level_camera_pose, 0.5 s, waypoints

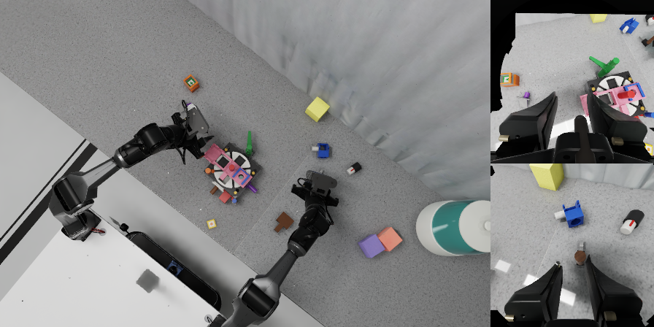R 234 1455 179, 15 77 62, 95 6 -30, 32. L -114 1338 313, 50 81 31, 52 1 -85, 45. Camera 1503, 1 99 16, 100 -1 0
R559864295515577562595506470032 L471835328550581531552501415045

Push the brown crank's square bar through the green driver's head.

R562862296521575563595500468032 L472836328549582530552500414044
